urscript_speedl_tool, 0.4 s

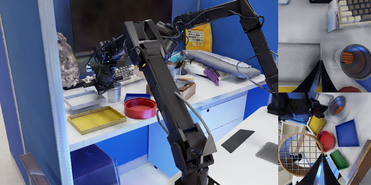R 55 307 1033, -53 71 -45, 17 61 77, 4. L -162 396 1022, -32 83 46, 82 -1 57, 3. Camera 450, 0 36 93, 100 0 0

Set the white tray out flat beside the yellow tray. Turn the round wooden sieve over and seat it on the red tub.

speedl(in_tool([0.020, -0.031, -0.020, 0.60, 0.15, 0.40]), a=5) # right
rq_move(255) # right
speedl(in_tool([-0.033, 0.001, 0.047, 0.00, -0.06, -0.01]), a=5) # left
rq_move(255) # left
